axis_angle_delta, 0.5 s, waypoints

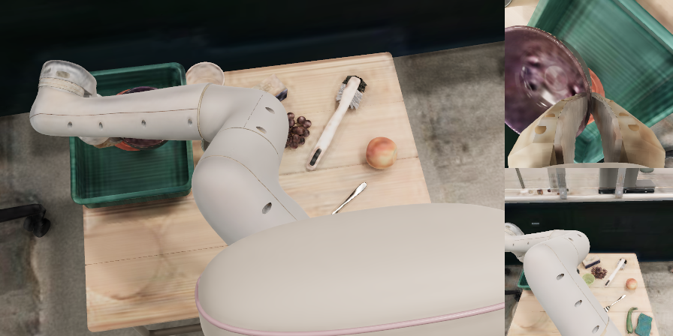R 678 264 160, 14 -19 -97, -54 80 -24, 8. Camera 54 110 1362, 38 -8 -92, -20 -98 0

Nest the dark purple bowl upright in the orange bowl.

position: 4.3 1.7 -2.6; rotation: -0.14 -0.07 0.99 12.5; gripper: 0.0
